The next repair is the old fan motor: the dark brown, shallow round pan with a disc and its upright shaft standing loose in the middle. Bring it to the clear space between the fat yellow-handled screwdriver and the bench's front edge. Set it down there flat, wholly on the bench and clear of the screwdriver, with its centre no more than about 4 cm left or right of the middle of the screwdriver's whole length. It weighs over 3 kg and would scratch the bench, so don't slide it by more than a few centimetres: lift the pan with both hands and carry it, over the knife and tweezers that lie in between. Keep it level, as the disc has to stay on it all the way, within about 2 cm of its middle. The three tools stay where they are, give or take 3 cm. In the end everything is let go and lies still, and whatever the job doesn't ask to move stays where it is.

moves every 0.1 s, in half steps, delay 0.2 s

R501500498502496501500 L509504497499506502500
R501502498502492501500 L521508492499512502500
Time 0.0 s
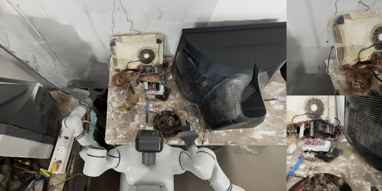C570 R566795315487559580599500516066e606721211 L429766364521559578597500474066e431754266

R503506492503484499500 L544518483497524503500
R501504490506476500500 L559528475496532505500
R502508482505468497500 L578534469496542507500e480494483
R499514477503466497500 L590538464494548506500e474492489
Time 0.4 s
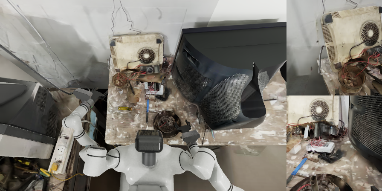C570 R566795315478555581596501526066e603721208 L438769361532560573591503458066e430753265

R498510480504468499500e472524497 L590538462495552509500
R497504484504470501500 L595540460495554509500
R498504487501470498500 L602538460495554509500
R501506485498468493500 L601538462495556509500
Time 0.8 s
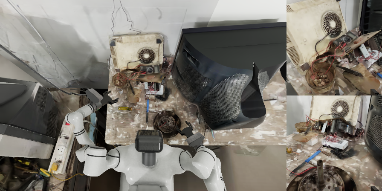C570 R567797311460554574587497549066e595723204 L458777353553565554568506427066e427752266

R505506485497470491500 L601538462495556509500
R505506485495472490500 L601536462495556509500
R505508485494472487500 L601538462495556509500
R506510483490474486500 L601538462497556509500
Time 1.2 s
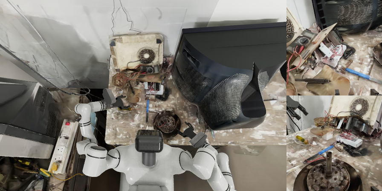C570 R567799308448558563574494566066e604722210 L479786344565571527532507405066e429750275

R508510484486476485500 L601536462497556509500e527476570
R506508483486474485500 L601536462495556509500e536470575
R509506486487478483500 L592530469497550509500
R507506485484480484500 L590528471497548508500
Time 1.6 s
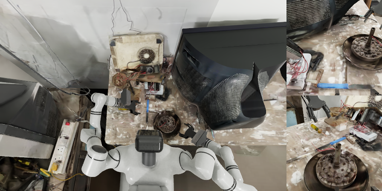C570 R568800304445568548561494579066e615716218 L500795335565576497490504401066e435745289

R506506487485484487500 L578524475498542506500
R508506490487486487500 L566520478498534506500
R504504493490490491500 L547512484499524504500
R503502497494492494500 L533506490499514502500
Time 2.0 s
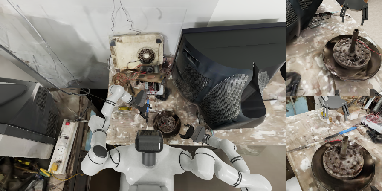C570 R569802301447577534553499585066e623711227 L515801329556579476460501408066e446739301

L516502497499506502500
L506500500e497492508
L502500501e492496504
L499500504
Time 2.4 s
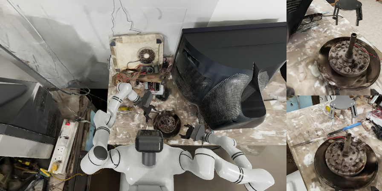C570 R569802301448580530550500587066e625709231 L519802328554580472454499411066e452736304

hold
hold
Le475484511
Le457466522
L497496508e457452528
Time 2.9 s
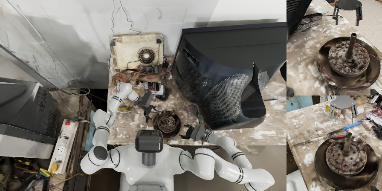C570 R569802301448580530550500587066e625709231 L519803327553580471454499411066e450733306

L499496510e462442532
L495494522504494499500e468432534
L493494535506490500500e474422534
L489498539504488499500e486412535
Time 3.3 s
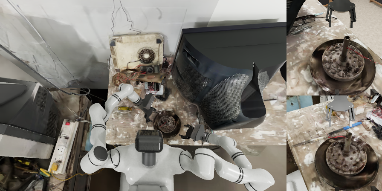C570 R569802301448580530550500587066e625709232 L520802323553579468450498413066e445726310

L489500532504490501500e497410535
L489504522501492503500
L487504525501490503500
L486506523503492503500e498428527
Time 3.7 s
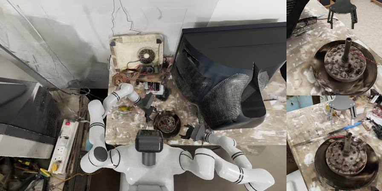C570 R569802301448580530550500587066e625709232 L521801325554579469451499413066e443721312

L489506520503492503500e498428527
L487504525503490503500
L485506527503490503500
L484506524503490503500e496444520
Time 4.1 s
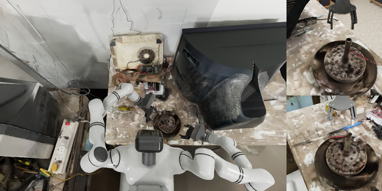C570 R569802301448580530550500587066e625709232 L521801325554579469451499413066e443720313

L484506522501490503500e498444520
L487504527503488503500
L484506529503488503500
L482506528503490503500e498458514
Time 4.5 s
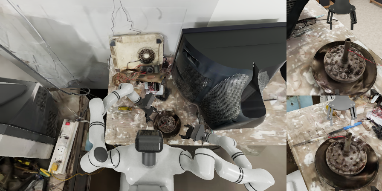C570 R569802301448580530550500587066e625709232 L521801325554578469451500413066e443717314

L485508512499492504500e502464513
L491502508497492503500
L491506501
L494506498
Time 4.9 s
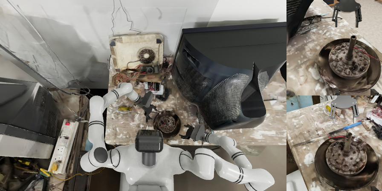C570 R569802301448580530550500587066e625709232 L520801328554579473454501411066e443714315

hold
hold
hold
hold
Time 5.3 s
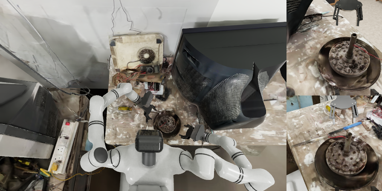C570 R569802301448580530550500587066e625709232 L519802328554580473455500411066e443713316

hold
hold
R499514497 L499514496
R497528495 L500530494
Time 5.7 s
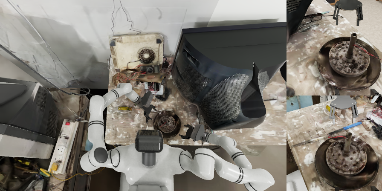C570 R569802301448580530550500587066e625710231 L519802328554580472455500411066e443713316

R495544496 L502548488
R494552500 L504558487
R490550505 L508556484
R487544508 L509550484
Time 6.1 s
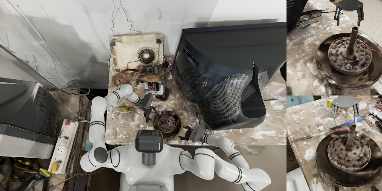C570 R568811299448580529549501587066e624715232 L520810327554580473455501411066e446717314

R484530511 L513536485
R483520513 L515526486
R485510514 L516516490
R485506512 L516508490
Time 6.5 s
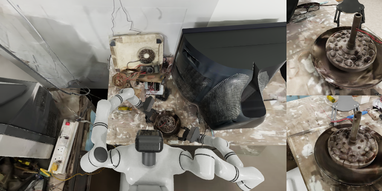C570 R565818300448580529549501587066e622721233 L522818325554580473455500411066e450723313

R488500511 L513502492
R488496511503500503500 L511498491499502497500
R485492512 L516492489497502495500
R480486517503504505500 L525486483496500494500
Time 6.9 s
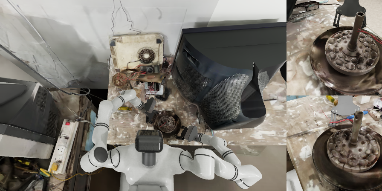C570 R564819302448580529549500587066e621722235 L524819324554580473454500411066e451724312

R474480521506502506500 L532480479494500494500
R467472525508500509500 L540472473490500491500
R463464528508500509500 L543464472491500489500
R461456529509500511500 L547456471491500489500
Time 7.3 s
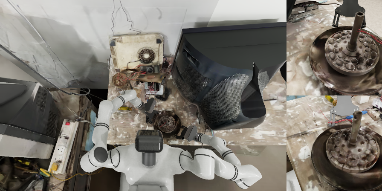C570 R564819302448580530551501586066e621722235 L524819324553580473454500411066e451723312

R461448529509500511500 L545448473492500487500
R460442527509502511500 L543446472492500487500
R460442527509502511500 L543446472489500488500
R460446527509502511500 L543448472489500488500
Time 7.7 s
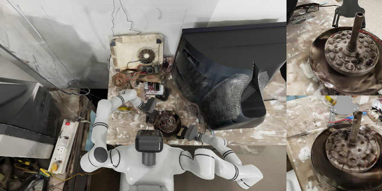C570 R564816302449581529550500586066e622721235 L524816324553580473455500411066e449721313

R462454527509500511500 L545456473492500487500
R464464526509500511500e504496508 L547464471492500487500
R462466525506500513500 L545468471489500488500
R460466525506502513500 L545468471489500488500
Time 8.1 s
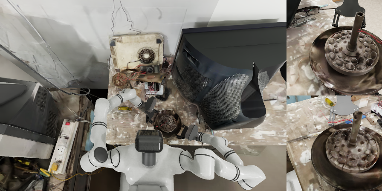C570 R564813302449581530550500586067e623719235 L524813324553580473455500411066e448719314

R462468525507502511500 L547466471492500487500
R462468525507502511500 L547466471492500487500
R462466527509502511500 L545468473489500488500
R459466529509502511500 L543468472489500488500
